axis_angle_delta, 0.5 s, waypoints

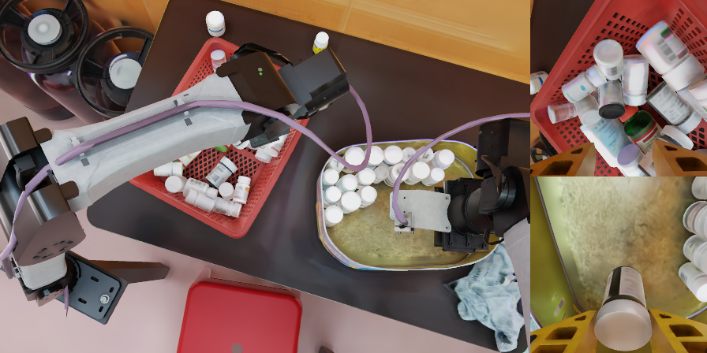R 350 -212 110, 2 1 -100, 92 38 2, 31. L 393 126 122, 36 26 -90, -62 -65 -44, 36. Camera 164 8 768, 19 8 -98, 44 -90 1

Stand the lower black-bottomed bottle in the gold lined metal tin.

right position: -0.5 -0.2 -3.1; rotation: -0.32 0.94 0.10 1.4; gripper: 2.4
left position: 0.8 1.8 -2.5; rotation: 0.97 0.06 0.24 8.6; gripper: 3.6
